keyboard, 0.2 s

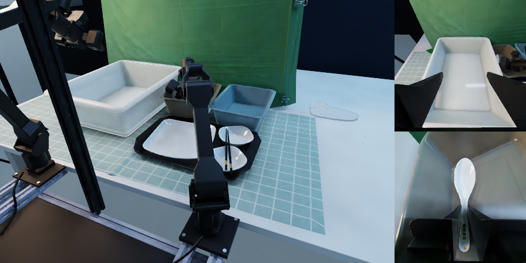R -65 487 1034, -18 78 60, 84 44 -31, 10. L -403 218 961, 27 63 73, 93 1 -36, 86. Camera 533, 0 53 85, 100 1 0

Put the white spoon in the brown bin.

R> f1 x10
